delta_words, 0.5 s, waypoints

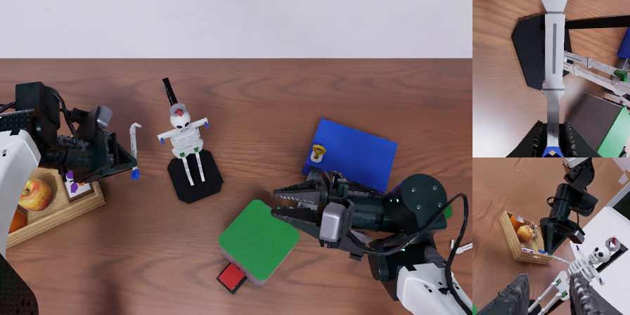R 60 535 187, -100 -2 10, 9 -64 76, 29. L -213 646 309, 59 78 23, 78 -62 9, 6. Camera 803, -1 90 44, 100 1 0

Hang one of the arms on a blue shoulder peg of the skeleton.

R left 30 up 17 away 3 tipnear 7 cw 2 tipleft 4 open 5 L right 59 up 61 near 60 tipnear 32 ccw 16 tipright 31 close 6
